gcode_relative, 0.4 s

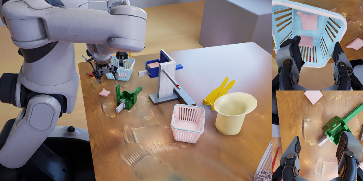R 186 35 147, 3 36 -93, 93 33 16, 69. L 250 263 106, 0 -1 -100, -1 -100 1, 55. Camera 282 -989 822, 3 81 -59, 100 -3 0

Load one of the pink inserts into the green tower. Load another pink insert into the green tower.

T1 G91 G1 X-16.1 Y45.9 Z-43.7 A-13.0 B-0.5 C22.0 S70.4
T2 G91 G1 X-0.2 Y7.1 Z-7.1 A-0.1 B0.0 C-2.7 S56.0
